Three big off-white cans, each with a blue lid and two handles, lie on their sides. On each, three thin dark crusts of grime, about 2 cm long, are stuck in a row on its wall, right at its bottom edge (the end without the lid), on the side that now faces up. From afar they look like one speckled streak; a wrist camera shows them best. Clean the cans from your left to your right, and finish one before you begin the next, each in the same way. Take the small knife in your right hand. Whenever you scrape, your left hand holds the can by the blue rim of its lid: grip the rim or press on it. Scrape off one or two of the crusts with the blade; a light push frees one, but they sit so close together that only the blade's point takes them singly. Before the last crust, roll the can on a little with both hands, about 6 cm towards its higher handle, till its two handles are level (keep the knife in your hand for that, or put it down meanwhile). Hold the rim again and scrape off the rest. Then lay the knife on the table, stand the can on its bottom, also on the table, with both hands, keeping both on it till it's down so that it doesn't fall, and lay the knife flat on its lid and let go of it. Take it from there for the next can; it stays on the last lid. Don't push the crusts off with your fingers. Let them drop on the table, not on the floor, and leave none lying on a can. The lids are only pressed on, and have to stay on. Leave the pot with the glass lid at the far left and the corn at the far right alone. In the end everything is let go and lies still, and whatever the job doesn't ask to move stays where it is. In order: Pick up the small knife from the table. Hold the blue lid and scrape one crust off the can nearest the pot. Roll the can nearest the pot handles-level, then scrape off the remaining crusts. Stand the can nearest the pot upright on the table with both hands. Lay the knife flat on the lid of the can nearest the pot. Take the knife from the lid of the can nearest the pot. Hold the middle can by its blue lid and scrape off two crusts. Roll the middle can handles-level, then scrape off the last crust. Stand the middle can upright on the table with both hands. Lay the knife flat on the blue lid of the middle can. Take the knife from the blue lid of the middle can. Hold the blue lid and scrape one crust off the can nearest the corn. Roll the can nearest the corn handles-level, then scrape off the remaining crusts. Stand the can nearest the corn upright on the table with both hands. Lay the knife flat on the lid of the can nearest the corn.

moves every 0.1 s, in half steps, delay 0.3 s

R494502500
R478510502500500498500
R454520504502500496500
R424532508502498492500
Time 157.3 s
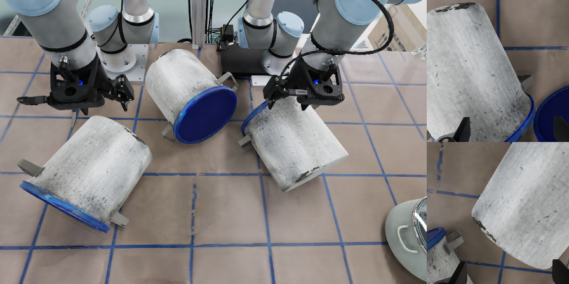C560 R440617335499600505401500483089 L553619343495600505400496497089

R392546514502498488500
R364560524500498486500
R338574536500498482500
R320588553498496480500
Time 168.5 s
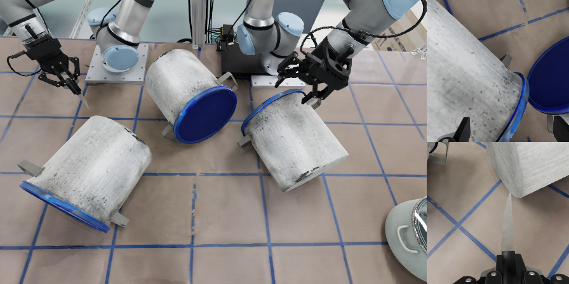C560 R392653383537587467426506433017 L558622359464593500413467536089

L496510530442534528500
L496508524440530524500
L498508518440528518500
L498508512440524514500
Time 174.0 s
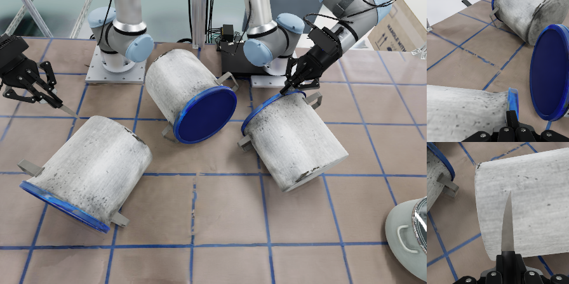C560 R401627346547586480453506412017 L558629368435565460443495582001

R739480317500452498490
R704488357500462498490
R758500355500456498490
R698504401500468498490
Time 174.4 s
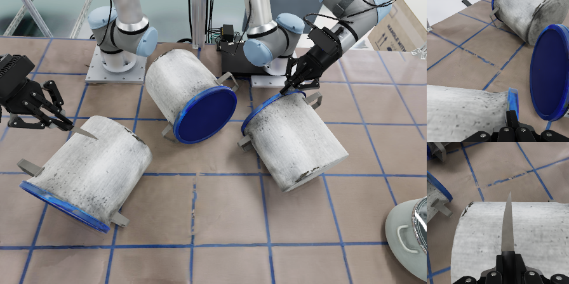C560 R419620324550586489469505405017 L558629368435565460443495582001

R754516401500462498490
R698516431500472498490
R758528435500466498490
R702524455500474498490
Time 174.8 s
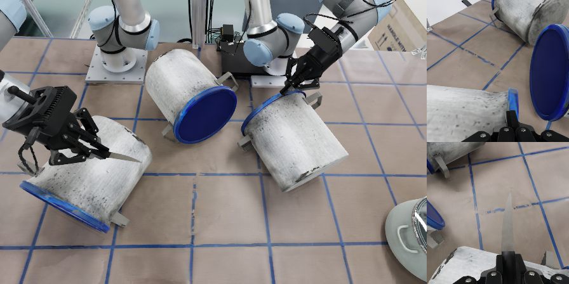C560 R446619307552585497486505401017 L558629368435565460443495582001

R760538465500468498490
R700532477500476498490
R752544491500470498490
R788556511500466498490
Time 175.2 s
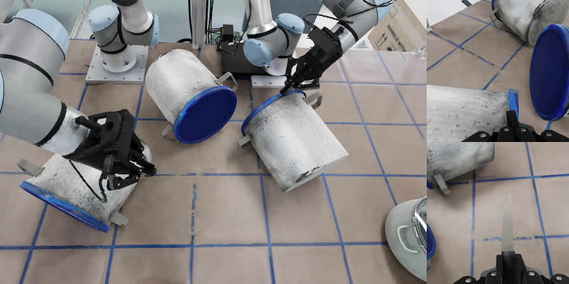C560 R473622298553585504499505400017 L558629368435565460443495582001

R738546515500472498490
R758554535500470498490
R752558551500472498490
R696548543500478498490
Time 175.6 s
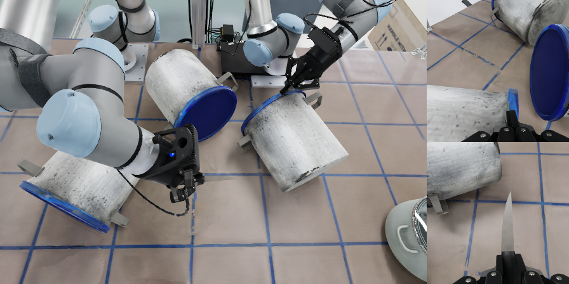C560 R502627296553584511512505401017 L558629368435565460443495582001

R688548551500478498490
R660542552500482498490
R628534544502486498490
R590526534502490500490
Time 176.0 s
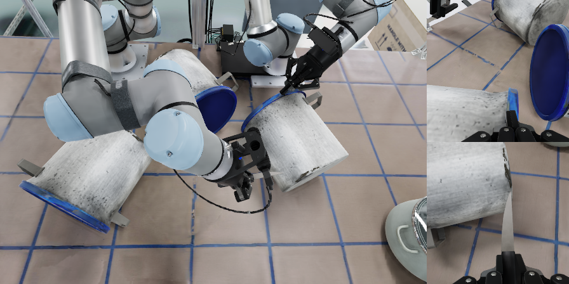C560 R531633301552584516523505403017 L558629368435565460443495582001

R554516520502494500490
R528510512
R514506506
R506504504
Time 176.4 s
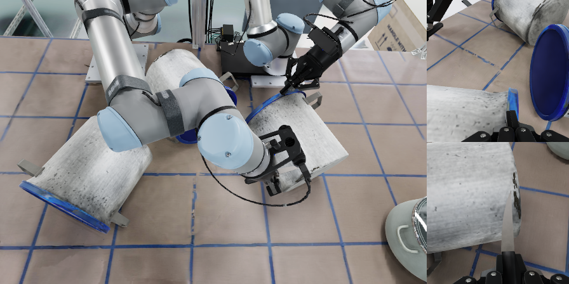C560 R547637306551584520529505405017 L558629368435565460443495582001

R502502502
hold
hold
hold
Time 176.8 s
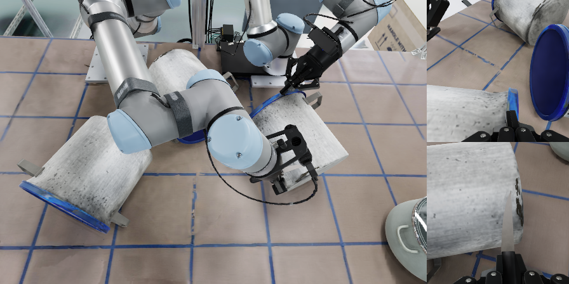C560 R550638307551584521531505405017 L558629368435565460443495582001

hold
R502504502
R506508502
R510514506500500498490
R516518510
R518522510
R520524512500500496490
R522520504
R520518496
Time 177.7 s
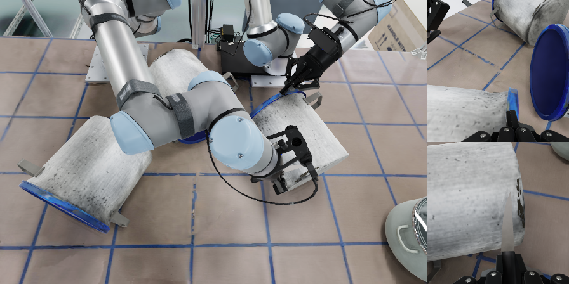C560 R551639308551583521530505405017 L558629368435565460443495582001

R520514484
R520510476
R518506472
R518506470
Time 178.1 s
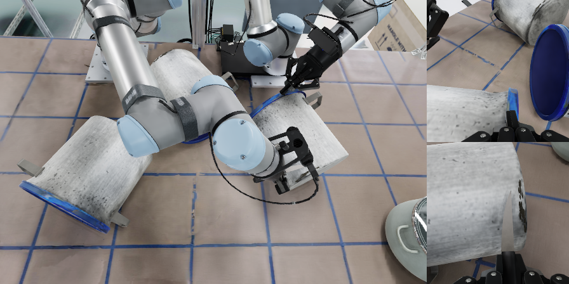C560 R553642308552583521530505405017 L558629368435565460443495582001

R514498470
R512492468
R496474480
R480458490
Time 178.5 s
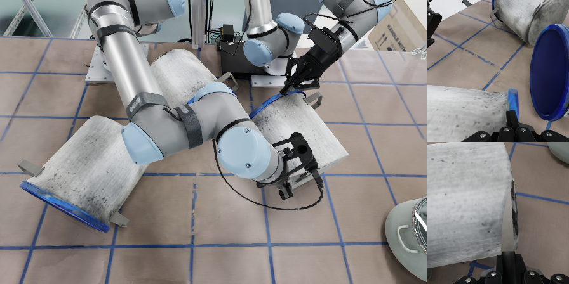C560 R555643305552583521530505405017 L558629368435565460443495582001

R462446506
R450436520
R450434526
R452440528
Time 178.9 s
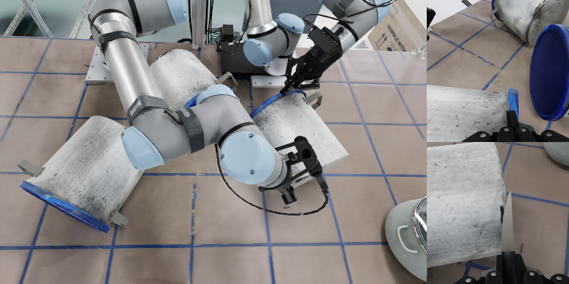C560 R556641303552583521530505405017 L558629368435565460443495582001

R464456522
R476470514
R486482508
R492490504
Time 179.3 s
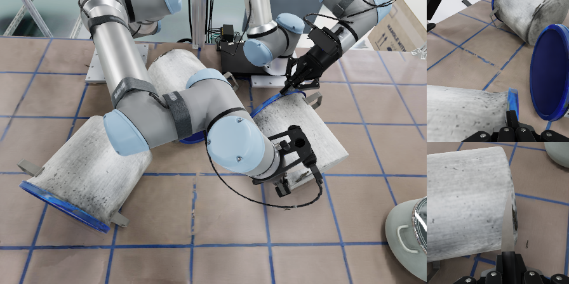C560 R550634305552583521530505405017 L558629368435565460443495582001

R496492502
R498494500
R498496500
hold
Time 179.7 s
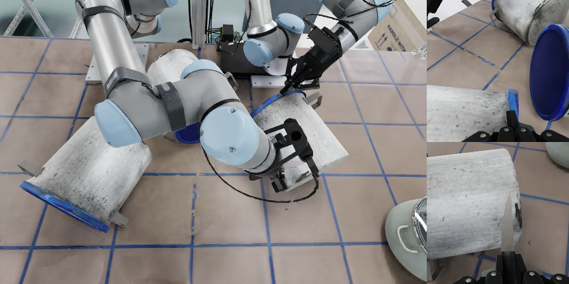C560 R548631307552583521530505405017 L558629368435565460443495582001

hold
hold
hold
hold
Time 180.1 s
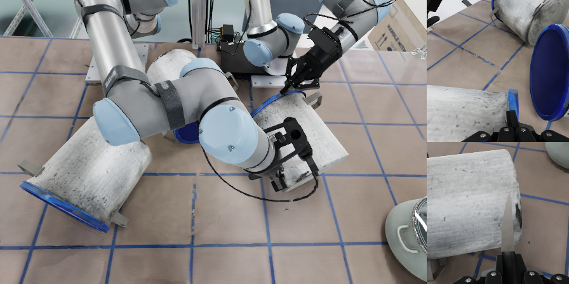C560 R548631307552582521531505405017 L558629368435565460443495582001

R506502500500500498490
R518504504496500494490
R538508510492500488490
R558510520488498480490
R578512532484498474490
R590512546480496468490
R596510560478494464490
R594506574478492462490
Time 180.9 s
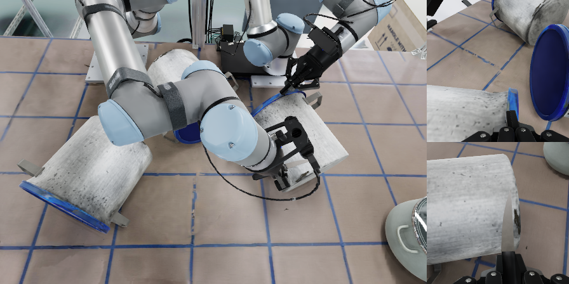C560 R551631307556581519531501405017 L558629368435565460443495582001

R586502584478492462490
R574500588480492464490
R558498584482492470490
R542498568488494478490
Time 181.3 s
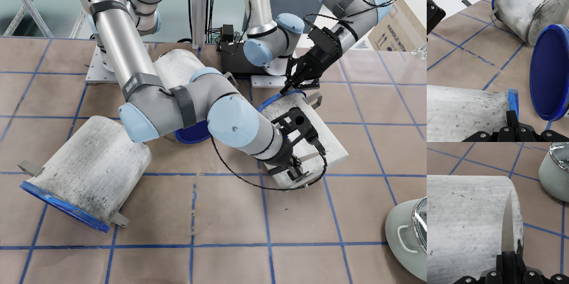C560 R562633313567573513532488406017 L558629368435565460443495582001

R526498548492496486490
R514498528496496492490
R508498516
R504500508
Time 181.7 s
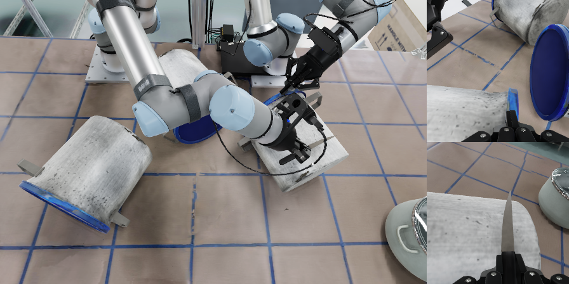C560 R570633323575565510533477408017 L558629368435565460443495582001

R502500504
hold
hold
hold
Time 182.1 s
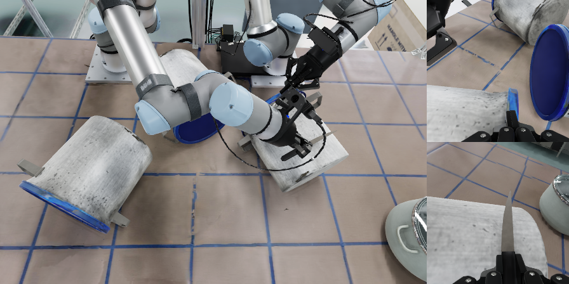C560 R571633325577563510533475409017 L558629368435565460443495582001

hold
R502502502
R504506502
R504506502
R504508502
R502510502
R502512502
R502514502
R502514502
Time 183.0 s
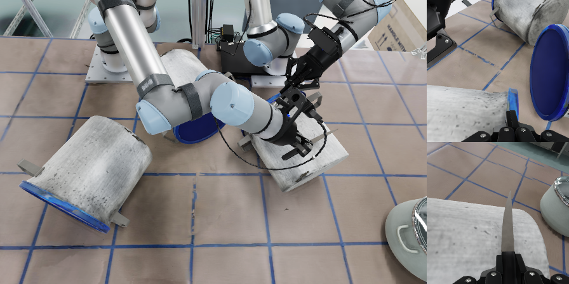C560 R572632326577563511533474409017 L558629368435565460443495582001

R504514502
R502512500
R502512500
R502512500
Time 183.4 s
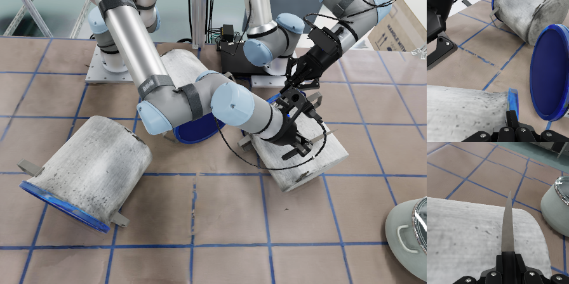C560 R572633326577563510533474409017 L558629368435565460443495582001

R502512500
R502512500
R502512500
R502512500
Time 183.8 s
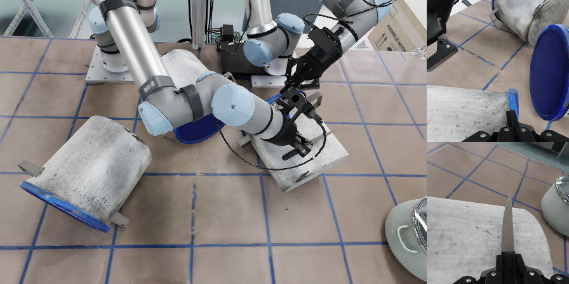C560 R572634327577563510533474409017 L558629368435565460443495582001

R502512500
R502512500
R502510500
R500508500
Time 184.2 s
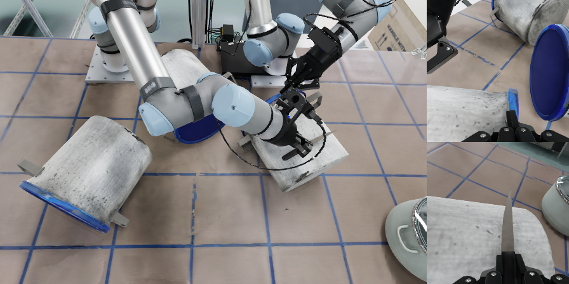C560 R573635327577563510533474409017 L558629368435565460443495582001

R500508500
R500508500
R500508500
R500508500
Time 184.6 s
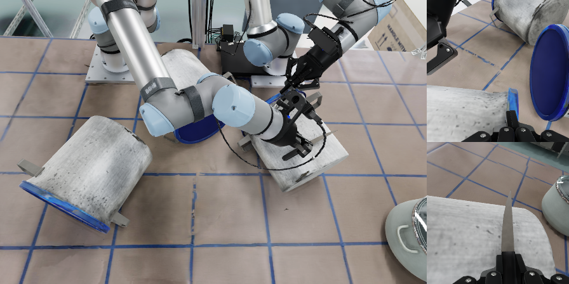C560 R573635327577563510533474409017 L558629368435565460443495582001

R500508500
R500508500
R500508500
R500508500 L500502502
R500510500
R504508502500502502490 L506504504
R508508504498502504490 L510504506
R516506508498502508490 L518502510
R522506512496500512490 L526502514
R526506514494500516490 L530502518
R530504516494500516490 L534502520
R532504516494500518490 L536502520
R532506516494500518490 L536502520
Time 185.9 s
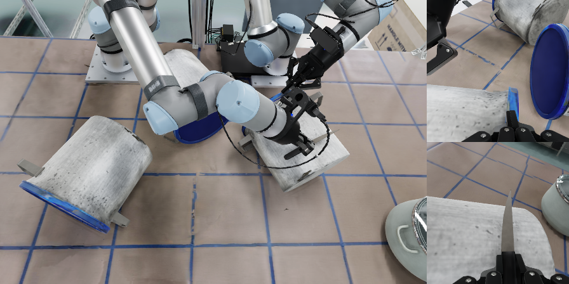C560 R575635328576565509533473410017 L560629368435564459443495582000

R532506516494500518490 L538504520
R532506516494500518490 L538504520
R532506516494500518490 L538504520
R532506516494500518490 L538504520
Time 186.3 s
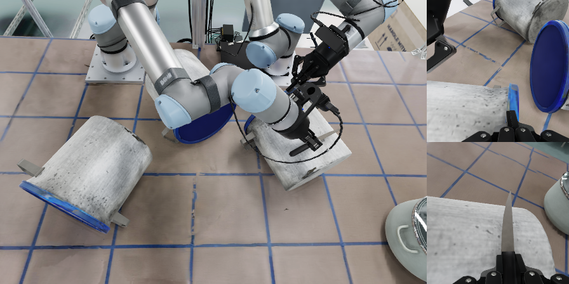C560 R578634329571570507535473411017 L564629370435564459443495582000

R532506516494500518490 L538504520
R532506516494500518490 L536504522
R534506516492500518490 L536504522
R534506516492500516490 L536506522
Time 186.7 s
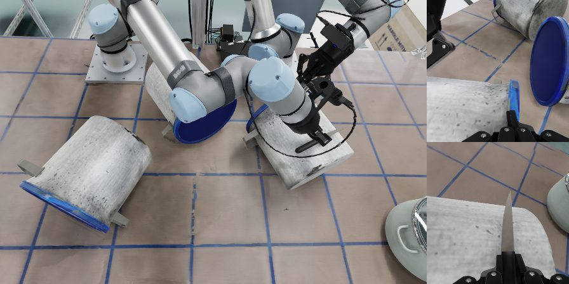C560 R582634331566575505537472411017 L568629372435564459443495582000

R534508516492500516490 L536506520
R532508516494500516490 L536506520
R532508516494500518490 L536506520
R532508516494500518490 L536506520
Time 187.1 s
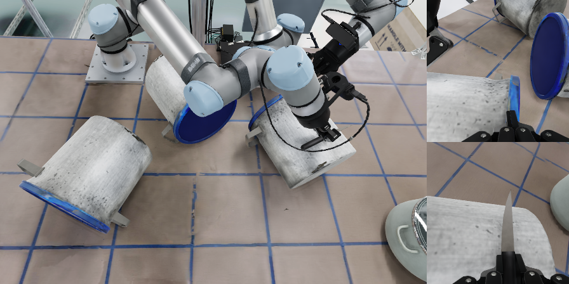C560 R587633333561579502539472412017 L573629375435564459443495582000

R532510516494500518490 L536508520
R530510516494500516490 L534508520
R524510512494500514490 L528506516
R522510512496500512490 L526506516
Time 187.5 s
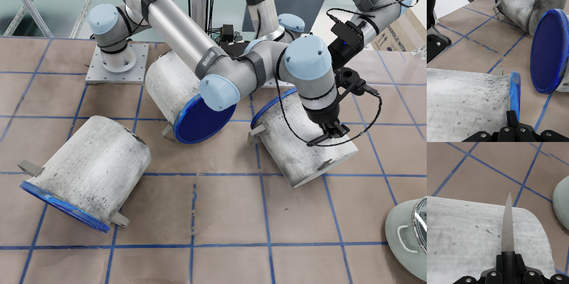C560 R591633335556583500541472413017 L577630377435564459443495582000

R520510510496500512490 L524506514
R520508510496500512490 L522506514
R516508508498500510490 L518506512
R514510506498500510490 L516506510
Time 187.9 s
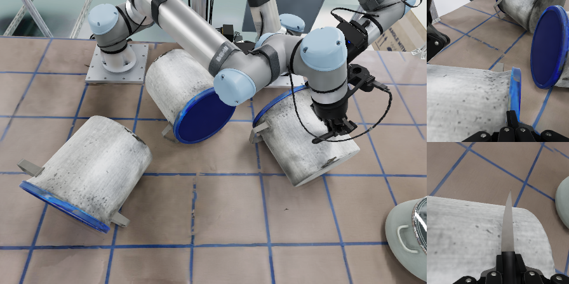C560 R594633337551586498543472414017 L581630378435564459443495582000

R514510506498500508490 L516506510
R512510506498500508490 L516506510
R512510506498502508490 L514506510
R510510506498502508490 L514504510
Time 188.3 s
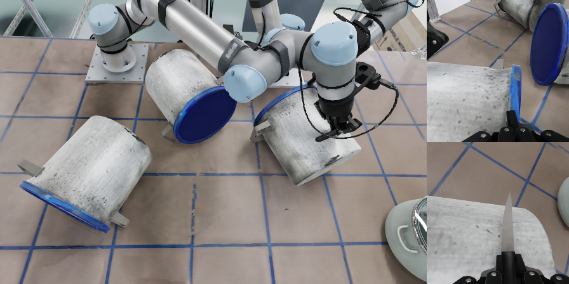C560 R596633338548588496544472415017 L583631379435564459443495582000

R510510504498502506490 L512504508
R510510504498500506490 L512504508
R508510504498500506490 L510504508
R508510504498500506490 L510504508
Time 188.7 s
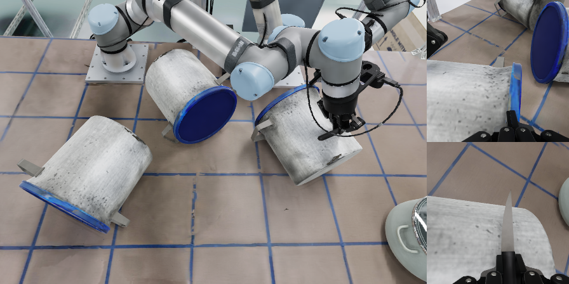C560 R598633339546589495545472415017 L585631380435564459443495582000

R506510504 L508504508
R506510502 L508504506
R506510502500500506490 L508504506
R506510502 L508504506
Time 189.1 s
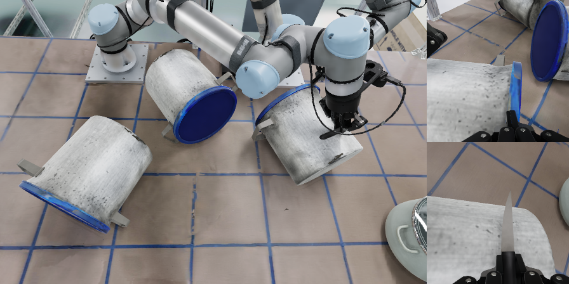C560 R599633340544590494546472415017 L586631381435564459443495582000

R504510502 L506504506
R504510502 L506504506
R504510502500500504490 L506504506
R504508502498500506490 L506504506
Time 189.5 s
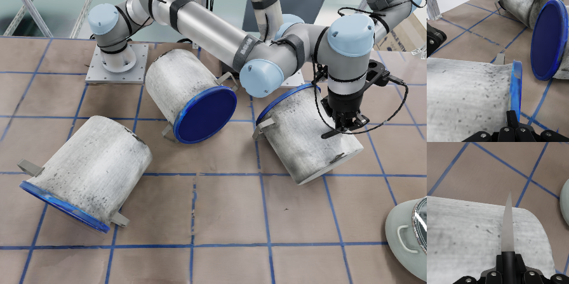C560 R600633340543590494546472416017 L587631381435565459443495582000

R506508502 L508504506
R506508502 L508504506
R504508502 L506504506
R502508502 L504504506
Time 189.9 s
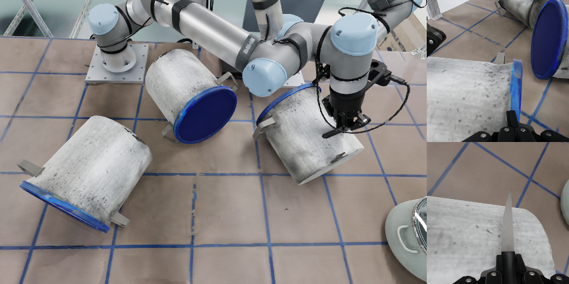C560 R601634340542591493547472416017 L588632382435564459443495582000

R500508500 L502504504
R500508500 L502502504
R498508500 L500502504
R498508500
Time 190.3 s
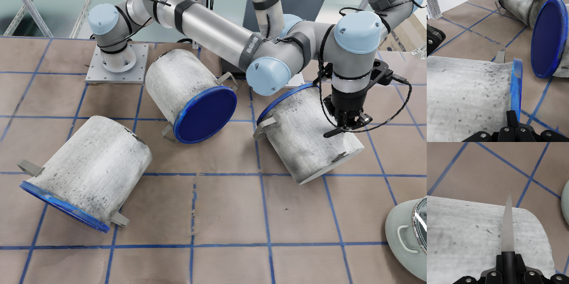C560 R602634341541591493547472416017 L588632382435565459443495582000

R498508500
R498508498
R498508498
R494498496502502502490
R490490494
R466466480506510502490
R444444466508516502490
R420422452512522500490
R404406442514526500490
R406412446514524500490
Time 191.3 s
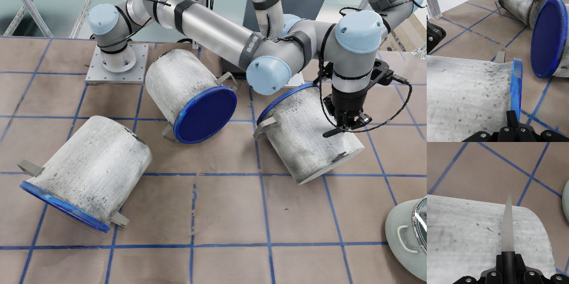C560 R600633340539592493546474415017 L588632382435564459443495582000

R414422450512522500490
R438444466508516498490
R460462478504510498490
R478478488502506498490
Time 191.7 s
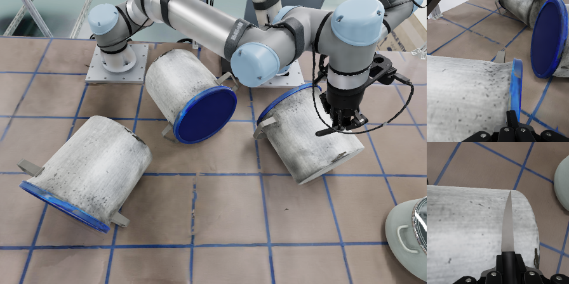C560 R591624334539592494538479410017 L588632382435564459443495582000

R488488494
R494494496
R496494496
R498496498
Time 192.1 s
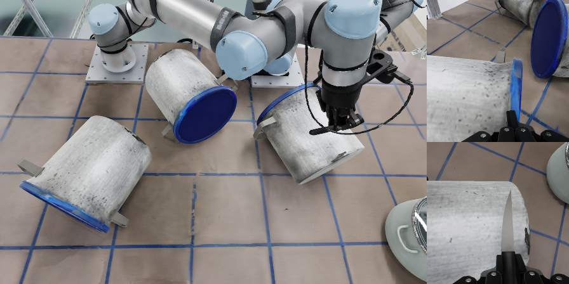C560 R585619331539592495533481408017 L588632382435564459443495582000

hold
hold
hold
hold
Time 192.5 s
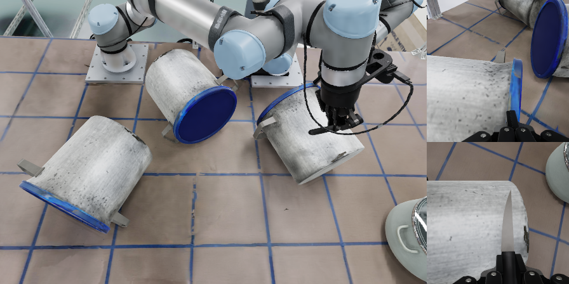C560 R584618331539592495533481407017 L588632382435564459443495582000

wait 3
R480520484506508500490
R434562454516526500490
R384602430526546500490
R368612428528550498490
R392590444524540498490
R426560466516528498490
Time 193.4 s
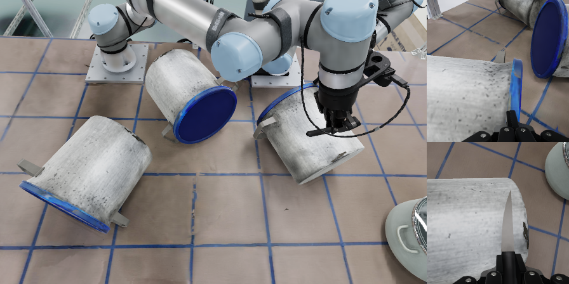C560 R582620329539592495529483406017 L588632382435564459443495582000

R458534482510516500490
R478516492504508500490
R490508496
R494504498
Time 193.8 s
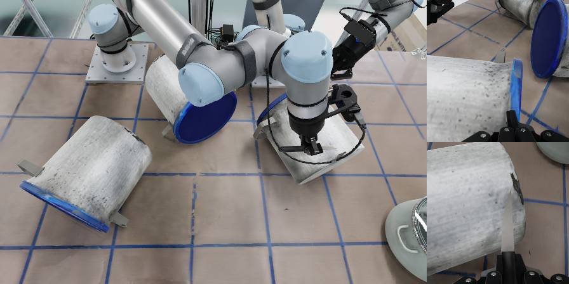C560 R569631322539592498512493401017 L588632382435564459443495582000

hold
hold
hold
hold
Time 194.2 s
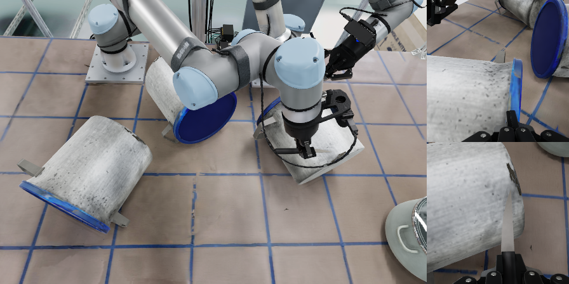C560 R567633321539592498510494401017 L588632382435564459443495582000

hold
R504502502
R506508502
R508516504
R512524504
R512532504
R514536504
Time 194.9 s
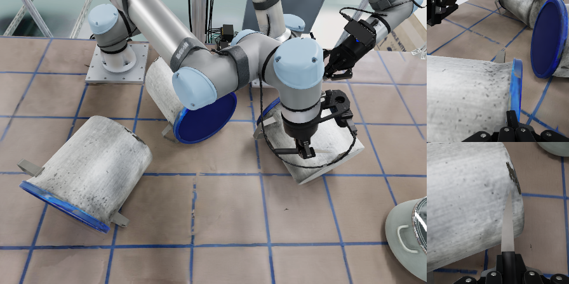C560 R566633321539592498510494401017 L588632382435564459443495582000

R514530496
R516524488
R516518480
R518512474
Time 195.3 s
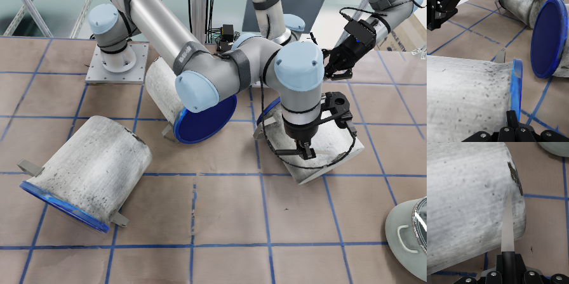C560 R568635321539592498510493401017 L588632382435564459443495582000

R518512472
R518510468
R512502468
R506494470
